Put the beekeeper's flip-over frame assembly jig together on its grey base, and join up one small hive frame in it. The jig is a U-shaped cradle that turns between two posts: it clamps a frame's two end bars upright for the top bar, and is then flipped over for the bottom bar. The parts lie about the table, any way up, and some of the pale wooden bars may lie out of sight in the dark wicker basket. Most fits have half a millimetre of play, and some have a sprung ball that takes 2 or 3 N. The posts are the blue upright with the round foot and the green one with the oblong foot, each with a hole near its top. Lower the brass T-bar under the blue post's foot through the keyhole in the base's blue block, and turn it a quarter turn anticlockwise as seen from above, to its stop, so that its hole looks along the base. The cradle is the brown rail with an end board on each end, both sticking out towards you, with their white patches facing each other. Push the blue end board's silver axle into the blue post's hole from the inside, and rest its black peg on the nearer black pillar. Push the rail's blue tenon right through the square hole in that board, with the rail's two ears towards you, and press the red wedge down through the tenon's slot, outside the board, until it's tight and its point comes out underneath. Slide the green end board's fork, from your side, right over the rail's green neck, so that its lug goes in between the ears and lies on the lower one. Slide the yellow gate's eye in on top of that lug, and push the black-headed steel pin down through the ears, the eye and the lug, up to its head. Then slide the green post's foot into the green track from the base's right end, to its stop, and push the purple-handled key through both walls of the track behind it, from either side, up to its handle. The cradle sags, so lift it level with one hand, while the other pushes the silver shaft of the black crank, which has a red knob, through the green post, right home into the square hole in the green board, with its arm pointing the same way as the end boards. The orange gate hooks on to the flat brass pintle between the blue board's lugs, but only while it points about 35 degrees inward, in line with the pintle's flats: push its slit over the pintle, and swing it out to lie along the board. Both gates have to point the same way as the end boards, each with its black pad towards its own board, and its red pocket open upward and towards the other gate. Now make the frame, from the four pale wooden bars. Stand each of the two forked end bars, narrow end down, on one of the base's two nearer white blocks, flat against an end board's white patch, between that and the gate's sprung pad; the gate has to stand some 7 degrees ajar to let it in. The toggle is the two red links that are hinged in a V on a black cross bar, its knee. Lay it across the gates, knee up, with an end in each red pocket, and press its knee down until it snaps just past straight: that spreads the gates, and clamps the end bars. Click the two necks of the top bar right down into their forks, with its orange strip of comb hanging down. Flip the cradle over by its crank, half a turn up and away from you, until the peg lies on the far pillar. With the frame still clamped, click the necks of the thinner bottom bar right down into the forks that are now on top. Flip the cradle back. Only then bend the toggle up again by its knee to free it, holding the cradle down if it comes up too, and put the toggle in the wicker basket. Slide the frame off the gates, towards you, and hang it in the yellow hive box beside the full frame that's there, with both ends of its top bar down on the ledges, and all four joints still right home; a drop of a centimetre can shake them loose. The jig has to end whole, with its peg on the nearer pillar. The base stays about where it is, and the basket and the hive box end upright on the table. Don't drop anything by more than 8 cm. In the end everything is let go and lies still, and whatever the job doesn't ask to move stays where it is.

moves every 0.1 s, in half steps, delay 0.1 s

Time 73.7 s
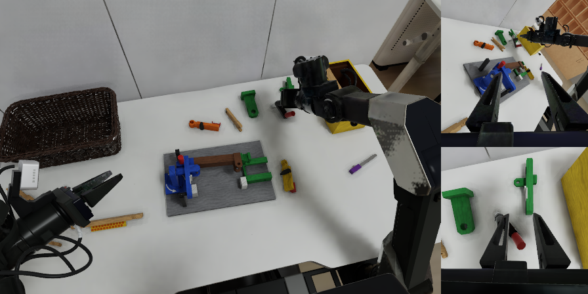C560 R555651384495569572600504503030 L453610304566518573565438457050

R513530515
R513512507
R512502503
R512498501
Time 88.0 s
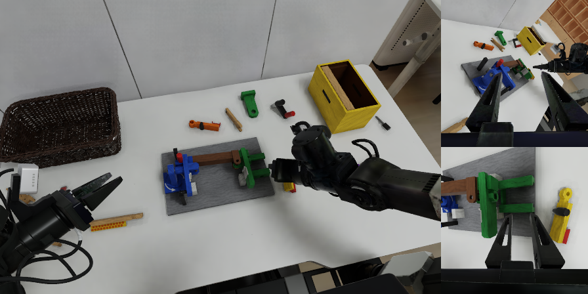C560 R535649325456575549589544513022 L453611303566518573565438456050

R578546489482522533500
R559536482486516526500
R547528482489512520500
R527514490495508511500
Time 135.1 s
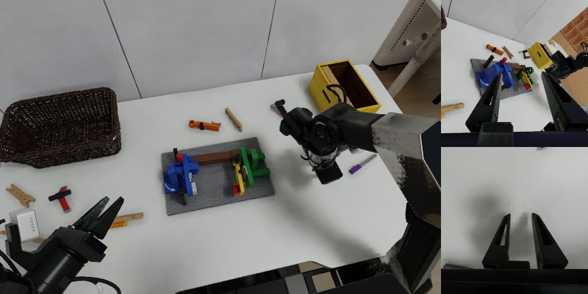C560 R570661329537591520533507406026 L455611292544515589573437474050

R572514491519482443500
R559504491516482448500
R551498491514484454500
R537496492512488464500
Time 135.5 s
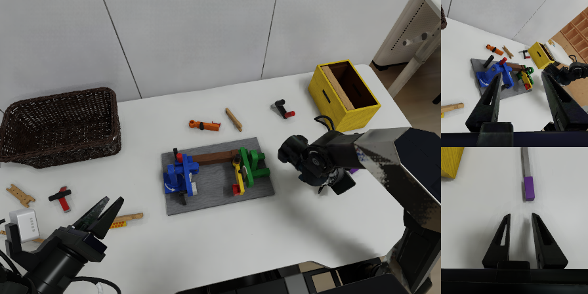C560 R583661329564567537546505412026 L455611292544515589573437474050

R528494492508490471500
R515498495505492485500
R505500497
hold
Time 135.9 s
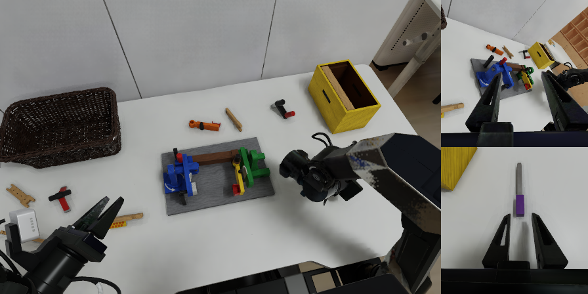C560 R588661328571554545552502415026 L455611292544515589573437474050

hold
hold
R510504508
R521510515500500502500
R531516515
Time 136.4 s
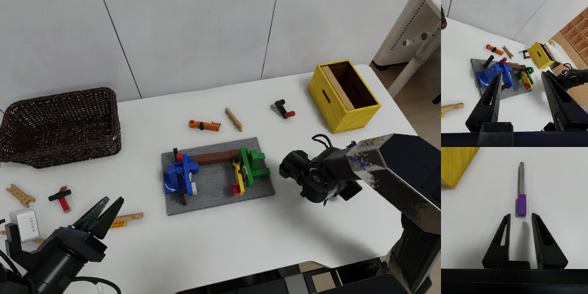C560 R588662329571554546554501416026 L455611292544515589573437474050

R534518514
R527514508
R521512505
R514506503498502500474
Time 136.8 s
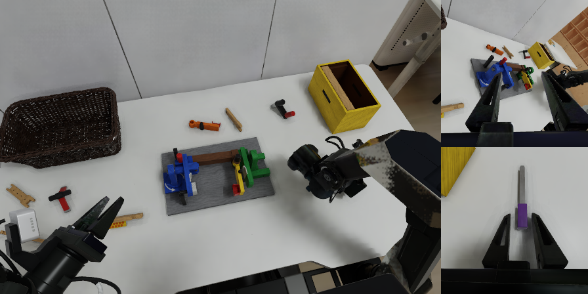C560 R593664331570554546554502416026 L455611292544515589573437474050

R508502500498502500474
R504500501500502500488
R504500501500502500489
R504500501500502500489
R504500499500502500489
R502488500
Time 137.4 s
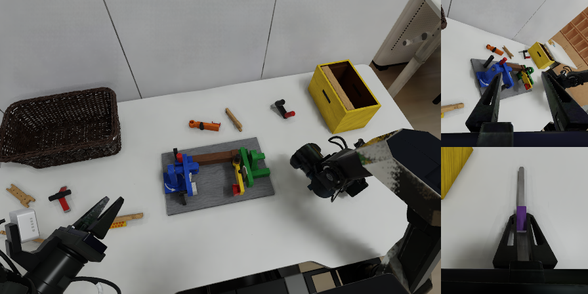C560 R594665332570554546553502415012 L455611292544515589573437474050

R502474500
R499466504
R499462504
R497476503
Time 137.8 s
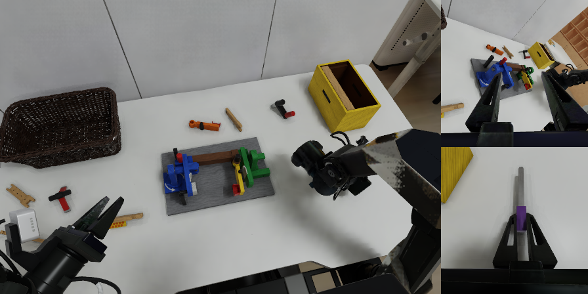C560 R594661331571554544553500415012 L455611292544515589573437474050

R500488502
R500496502
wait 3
R467494499500484500490
R435492498500470498490
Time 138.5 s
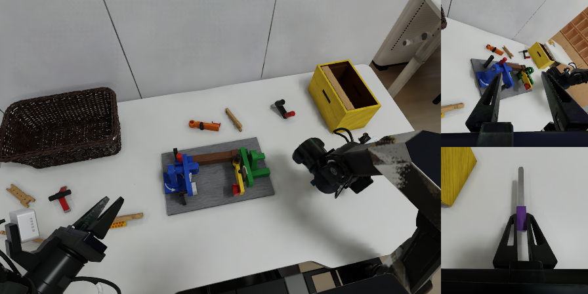C560 R594659331571554545554501416012 L455611292544515589573437474050

R404488491502454498490
R387488483502446500490
R382488470504442501490
R380492461504440501490
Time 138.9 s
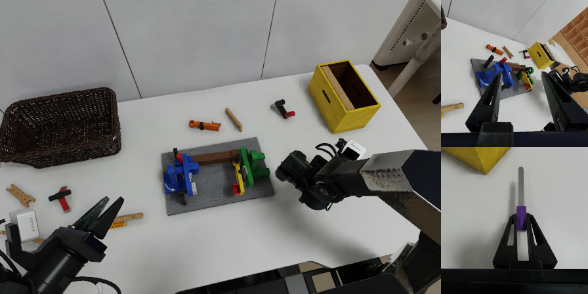C560 R576657330555553564576501435012 L455611292544515589573437474050

R382498449504440499490
R386504442504440501490
R393514429502440498490
R400518423502442498490
